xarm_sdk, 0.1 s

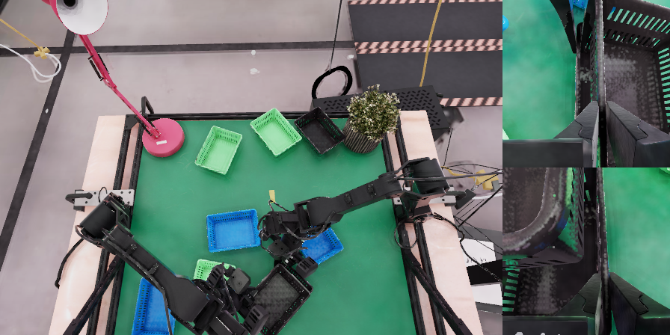R -168 -45 51, -61 36 -71, 69 69 -24, 5. L -235 25 133, 24 -58 -78, -67 -68 30, 6. Camera -265 2 1005, 40 3 -92, 0 -100 -3
right.set_servo_cartesian([-168.4, -45.0, 51.3, -161.2, -41.8, 122.1])
right.set_gripper_position(55)
left.set_servo_cartesian([-235.3, 25.5, 132.9, 159.2, -33.3, -32.7])
left.set_gripper_position(60)

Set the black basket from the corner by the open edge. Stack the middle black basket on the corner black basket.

right.set_servo_cartesian([-166.0, -43.3, 50.0, -159.8, -41.2, 122.1])
right.set_gripper_position(0)
left.set_servo_cartesian([-236.2, 21.3, 131.9, 158.5, -33.6, -32.2])
left.set_gripper_position(0)
